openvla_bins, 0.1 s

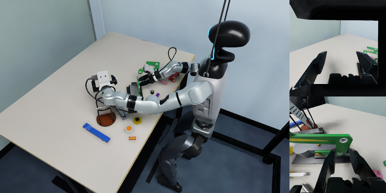R -30 -82 1135, -90 35 27, -9 -74 66, 32. L -207 -92 966, -31 -59 75, 95 -22 22, 82. Camera 843, 1 -69 -73

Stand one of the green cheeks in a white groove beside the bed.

128 129 127 128 126 128 145 128 128 128 128 128 128 255
